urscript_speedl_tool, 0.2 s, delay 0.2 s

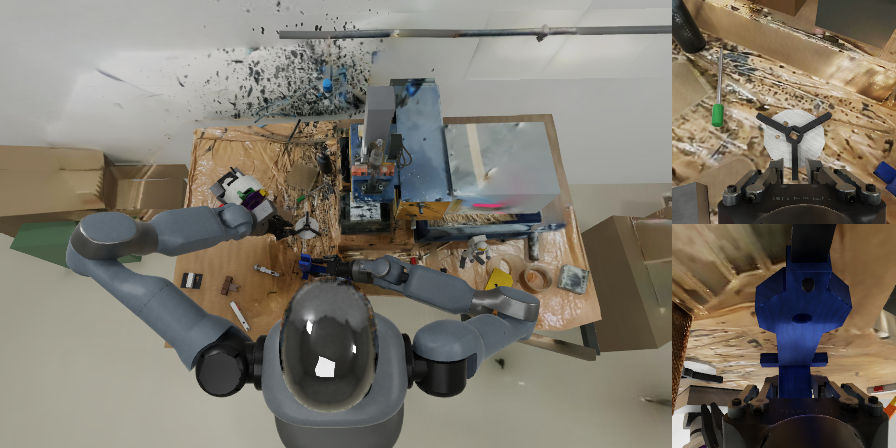R -108 1253 325, -85 49 19, -22 0 -98, 34. L -164 1230 455, 44 87 24, 49 0 -87, 24. Camera 1283, -1 93 36, 100 1 0

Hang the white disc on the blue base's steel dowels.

speedl(in_tool([0.000, 0.000, 0.000, 0.00, 0.00, 0.00]), a=5) # right
rq_move(210) # right
speedl(in_tool([-0.001, 0.001, 0.027, -0.01, 0.00, -0.01]), a=5) # left
rq_move(194) # left
